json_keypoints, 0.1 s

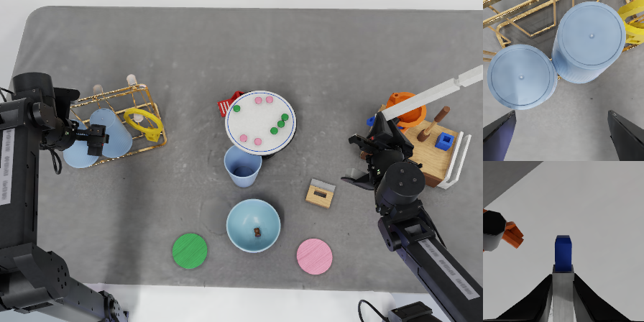R 389 -249 230, 99 -4 -13, 11 83 55, 16. L 358 372 166, 27 0 -96, -9 -100 -2, 75. Camera -2 2 976, 37 3 -93, 2 -100 -2
{"right": {"points": [269.7, -244.0, 245.3, 386.7, -263.9, 219.7, 390.6, -234.4, 239.5]}, "left": {"points": [325.3, 373.0, 281.7, 353.8, 325.2, 165.3, 362.0, 419.8, 167.2]}}

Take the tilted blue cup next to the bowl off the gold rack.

{"right": {"points": [255.4, -270.9, 242.1, 371.6, -292.7, 218.9, 375.0, -275.3, 228.2]}, "left": {"points": [326.5, 389.2, 293.7, 365.5, 344.6, 179.0, 382.4, 437.8, 188.0]}}
